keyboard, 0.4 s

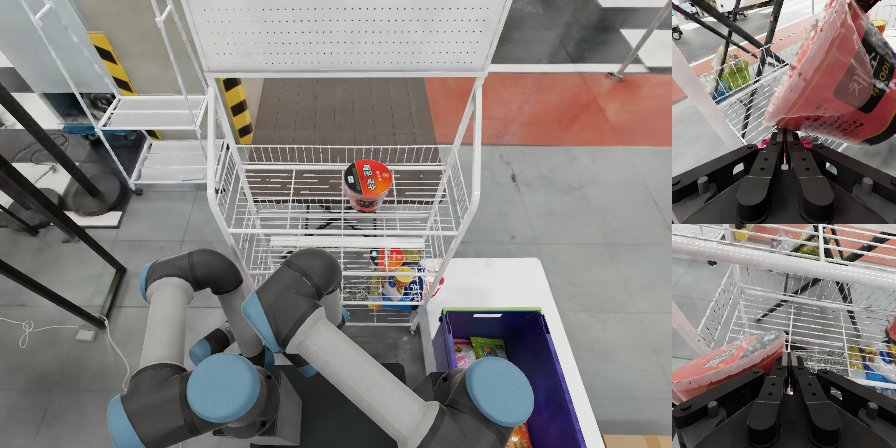R -167 1235 490, 3 70 71, 99 -13 8, 1. L -293 1322 482, 52 48 71, 73 18 -66, 1. Camera 1817, -1 84 54, 100 1 0

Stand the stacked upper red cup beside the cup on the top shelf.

R> a2 r63 s15 k3 e2 j3 x1 L> a7 r71 s14 k2 e2 j3 x1
